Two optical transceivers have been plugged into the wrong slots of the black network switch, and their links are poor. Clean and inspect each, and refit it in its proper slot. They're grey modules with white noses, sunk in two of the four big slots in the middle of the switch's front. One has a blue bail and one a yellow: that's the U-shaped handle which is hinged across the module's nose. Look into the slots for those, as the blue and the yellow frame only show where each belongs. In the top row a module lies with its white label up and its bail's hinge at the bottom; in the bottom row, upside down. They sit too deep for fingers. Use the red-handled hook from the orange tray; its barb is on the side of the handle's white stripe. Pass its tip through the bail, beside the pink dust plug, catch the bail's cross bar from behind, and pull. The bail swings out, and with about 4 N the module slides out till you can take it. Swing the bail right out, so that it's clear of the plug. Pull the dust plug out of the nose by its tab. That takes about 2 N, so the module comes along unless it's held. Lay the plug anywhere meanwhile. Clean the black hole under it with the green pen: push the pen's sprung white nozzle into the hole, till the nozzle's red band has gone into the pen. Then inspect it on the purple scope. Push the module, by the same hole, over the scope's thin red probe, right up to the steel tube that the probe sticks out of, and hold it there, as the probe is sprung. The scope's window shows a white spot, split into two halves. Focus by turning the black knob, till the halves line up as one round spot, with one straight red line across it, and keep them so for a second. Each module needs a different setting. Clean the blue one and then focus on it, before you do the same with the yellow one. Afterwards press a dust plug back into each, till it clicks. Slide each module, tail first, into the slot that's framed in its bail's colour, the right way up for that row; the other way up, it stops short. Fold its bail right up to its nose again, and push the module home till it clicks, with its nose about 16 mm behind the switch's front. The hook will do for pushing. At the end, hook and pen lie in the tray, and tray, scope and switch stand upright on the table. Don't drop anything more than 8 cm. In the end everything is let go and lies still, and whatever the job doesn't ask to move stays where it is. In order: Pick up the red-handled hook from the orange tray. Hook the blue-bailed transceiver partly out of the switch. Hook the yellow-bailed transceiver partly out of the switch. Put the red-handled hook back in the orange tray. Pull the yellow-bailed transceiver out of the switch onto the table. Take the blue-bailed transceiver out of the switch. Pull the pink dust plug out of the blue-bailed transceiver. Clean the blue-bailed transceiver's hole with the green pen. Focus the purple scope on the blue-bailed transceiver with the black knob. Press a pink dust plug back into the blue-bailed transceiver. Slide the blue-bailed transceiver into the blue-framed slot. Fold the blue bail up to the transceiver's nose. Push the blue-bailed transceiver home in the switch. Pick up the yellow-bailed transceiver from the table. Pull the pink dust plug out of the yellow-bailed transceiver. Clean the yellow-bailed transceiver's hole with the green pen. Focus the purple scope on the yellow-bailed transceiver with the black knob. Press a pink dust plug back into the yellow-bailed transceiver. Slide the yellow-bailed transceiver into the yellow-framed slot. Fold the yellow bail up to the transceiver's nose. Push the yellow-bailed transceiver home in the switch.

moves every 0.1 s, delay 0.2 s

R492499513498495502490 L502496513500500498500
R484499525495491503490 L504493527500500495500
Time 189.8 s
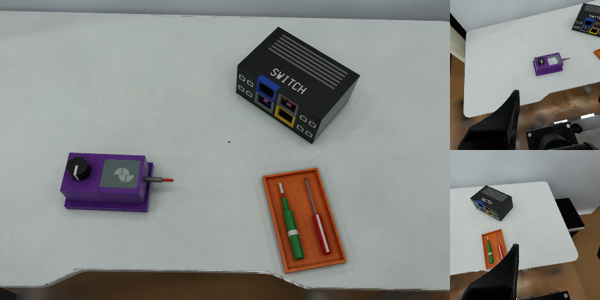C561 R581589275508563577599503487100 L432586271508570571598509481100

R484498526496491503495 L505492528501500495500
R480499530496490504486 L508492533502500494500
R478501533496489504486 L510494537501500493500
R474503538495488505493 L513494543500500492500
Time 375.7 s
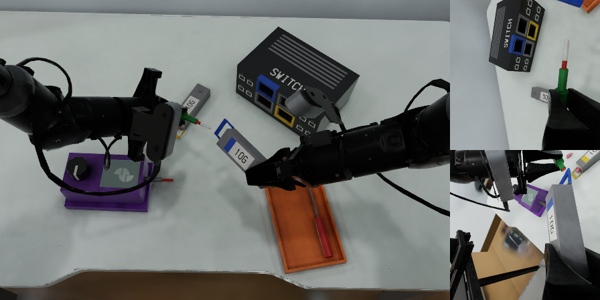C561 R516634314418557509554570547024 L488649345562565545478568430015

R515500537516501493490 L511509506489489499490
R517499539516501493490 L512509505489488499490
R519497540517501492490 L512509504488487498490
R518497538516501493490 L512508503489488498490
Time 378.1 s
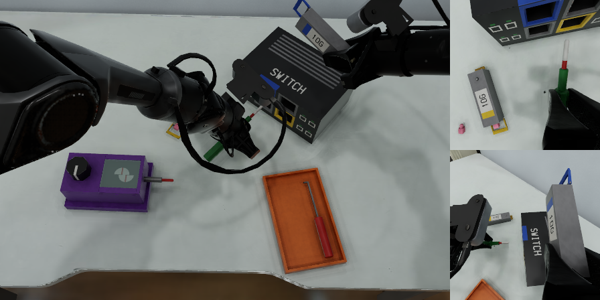C561 R546626360441560554569503573024 L513664345523591534573507432015

R503498507 L521501478489478498490
R503498507 L521500476489477499490
R503498507 L521500474490477499490
R502499506 L520500472490477499490
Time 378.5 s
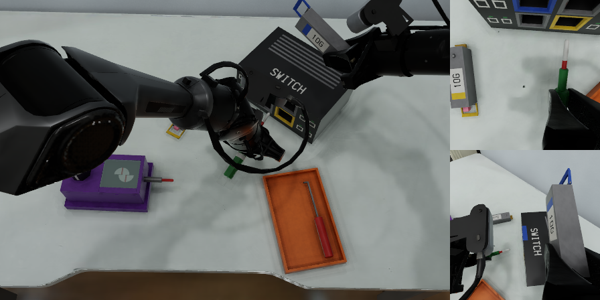C561 R547626361441560554569502573024 L518664339517594529586500449015

R501499503 L520500470490477500490
R500500502 L519499468490477500490
L519498466491477501490
L518497464491477501490
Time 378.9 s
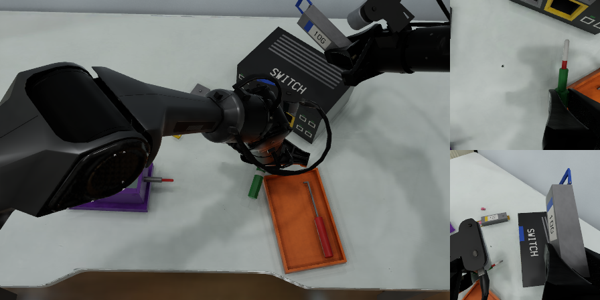C561 R547626362442560555569501572024 L525665331511597523596496474015

L517497464491478502490
L512497473494484502490
L510497476495487502490
L508497477496488502490
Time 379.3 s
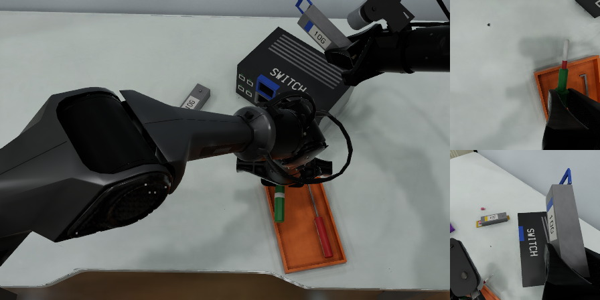C561 R548626362443561555570501572024 L530664320504599516600496499015

L508497478496488502490
L508497479496490502490
L505497485497494501490
L503501489498496501490
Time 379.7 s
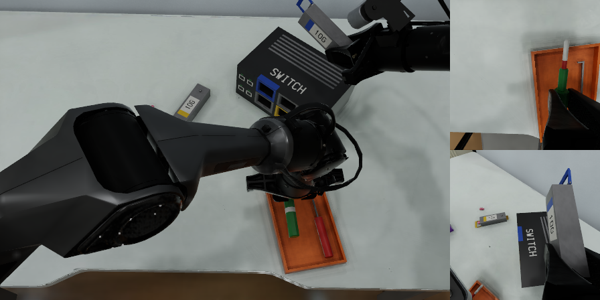C561 R548626362443561555570501572024 L532664314501599512599498512015

L503503492499497501490
L503505492499497501490
L503505491
L503505490499498501490
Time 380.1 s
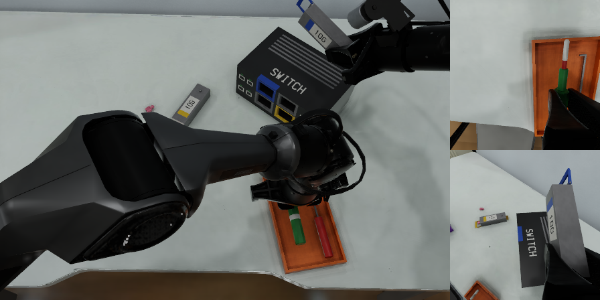C561 R548626362443561555570501572024 L533665313500599511599498516015

L503505491499498501490
L503502493
L502500495
L502498496
